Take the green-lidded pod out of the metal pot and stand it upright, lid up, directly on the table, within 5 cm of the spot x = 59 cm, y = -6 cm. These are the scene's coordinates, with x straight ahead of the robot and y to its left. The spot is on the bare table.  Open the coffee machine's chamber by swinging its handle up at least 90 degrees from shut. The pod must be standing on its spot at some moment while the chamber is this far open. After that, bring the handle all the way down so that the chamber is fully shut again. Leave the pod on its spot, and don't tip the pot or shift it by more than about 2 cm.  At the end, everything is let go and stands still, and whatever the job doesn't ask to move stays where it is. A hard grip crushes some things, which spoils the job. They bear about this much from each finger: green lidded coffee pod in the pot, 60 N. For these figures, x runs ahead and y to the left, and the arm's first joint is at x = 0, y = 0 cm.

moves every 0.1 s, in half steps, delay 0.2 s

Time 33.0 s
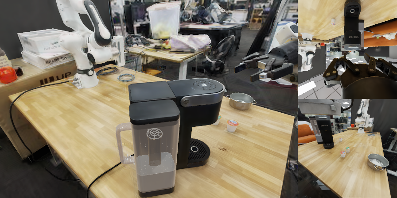C530 R572546375407534484517500402075e656444298

done
